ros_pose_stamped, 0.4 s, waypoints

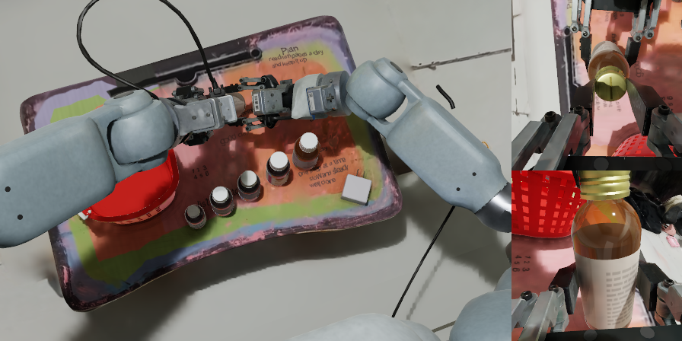R 532 -43 99, 36 82 -44, 90 -18 41, 48. L 503 -26 172, 32 -39 -86, -92 9 -38, 29. Camera 109 32 1204, 25 -9 -96, -33 -94 0
right_pose: {position: {x: 0.5316, y: -0.0433, z: 0.0989}, orientation: {x: -0.583, y: -0.616, z: -0.498, w: 0.179}}
right_gripper: {position: 0.0480}
left_pose: {position: {x: 0.5029, y: -0.0257, z: 0.1716}, orientation: {x: 0.622, y: -0.739, z: 0.260, w: 0.001}}
left_gripper: {position: 0.0291}

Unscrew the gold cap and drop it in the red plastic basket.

right_pose: {position: {x: 0.5305, y: -0.0418, z: 0.0999}, orientation: {x: -0.581, y: -0.618, z: -0.499, w: 0.179}}
right_gripper: {position: 0.0043}
left_pose: {position: {x: 0.5027, y: -0.0256, z: 0.1722}, orientation: {x: 0.758, y: -0.599, z: 0.254, w: 0.052}}
left_gripper: {position: 0.0000}
